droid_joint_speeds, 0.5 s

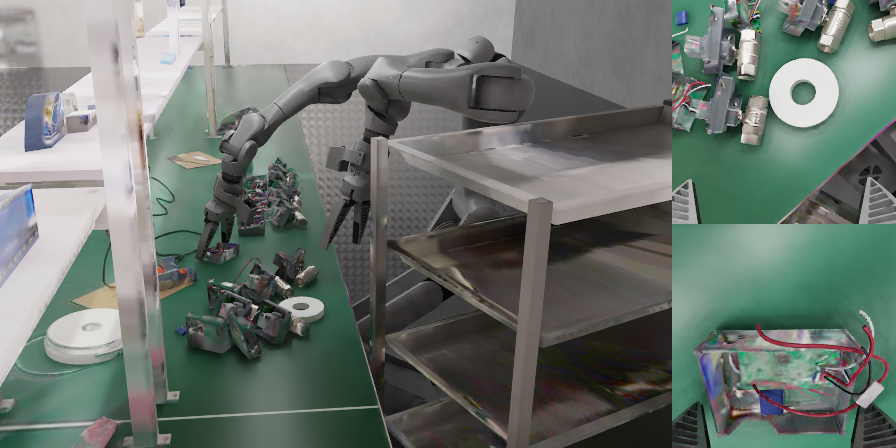R joints 7 -17 -128 -52 -5 13 53, 686 -204 19, 28 -19 -94, 56 83 -1, 111. L joints -58 81 138 -142 -139 70 56, 363 258 209, 30 2 -96, -64 -74 -21, 119. Camera 528 1787 815, -9 -93 -34, -99 10 0

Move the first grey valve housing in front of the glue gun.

[-0.01, 0.02, 0.00, 0.03, 0.00, 0.01, 0.00, 0.06, 0.00, 0.00, 0.00, 0.00, 0.00, 0.00, 0.00, 0.01]
